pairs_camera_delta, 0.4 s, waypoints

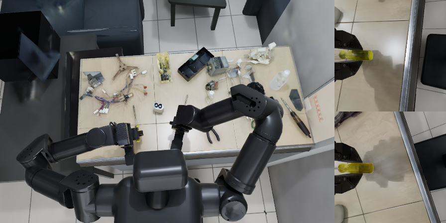R 63 84 1264, 0 18 98, -97 -24 4, 22. L -151 114 1263, 11 7 99, -98 18 10, 22. Camera 1276, -1 -31 -95

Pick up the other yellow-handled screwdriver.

R: position x=-2 y=+16 z=+21 rotation rx=+2.9 ry=+3.4 rz=-2.7 grip=-22 | L: position x=+9 y=+13 z=+14 rotation rx=+3.7 ry=-3.9 rz=+4.2 grip=-22
